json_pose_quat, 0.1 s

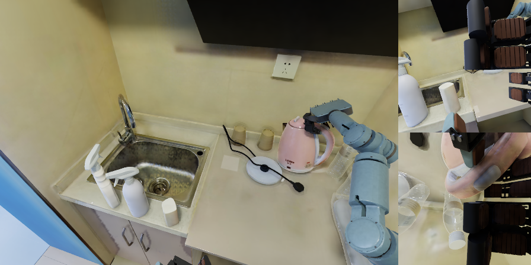R 653 -485 211, -22 -31 -92, -81 59 -1, 20, tips -75 -80 102, -73 -110 110, -50 -118 107, -14 -82 62, 6 -92 53. L 225 60 111, 97 15 -17, 17 -98 8, 93, tips -76 63 115, -95 168 113, -72 180 110, -12 82 60, 8 92 53. Base. Camera 57 1 686, 78 0 -63, 0 -100 0
{"right": {"position": [0.653, -0.485, 0.211], "rotation": [0.173, 0.443, -0.875, 0.091], "gripper": 0.020, "thumb": [-0.075, -0.080, 0.102], "index": [-0.073, -0.110, 0.110], "middle": [-0.050, -0.118, 0.107], "ring": [-0.014, -0.082, 0.062], "little": [0.006, -0.092, 0.053]}, "left": {"position": [0.225, 0.060, 0.111], "rotation": [0.024, -0.759, -0.092, -0.645], "gripper": 0.093, "thumb": [-0.076, 0.063, 0.115], "index": [-0.095, 0.168, 0.113], "middle": [-0.072, 0.180, 0.110], "ring": [-0.012, 0.082, 0.060], "little": [0.008, 0.092, 0.053]}, "base": [0.000, 0.000, 0.000]}

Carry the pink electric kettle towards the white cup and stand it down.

{"right": {"position": [0.658, -0.478, 0.215], "rotation": [0.174, 0.443, -0.875, 0.091], "gripper": 0.002, "thumb": [-0.074, -0.080, 0.102], "index": [-0.074, -0.110, 0.111], "ring": [-0.014, -0.081, 0.062]}, "left": {"gripper": 0.096, "thumb": [-0.075, 0.063, 0.115], "middle": [-0.071, 0.180, 0.110]}, "base": [0.000, 0.000, -0.001]}
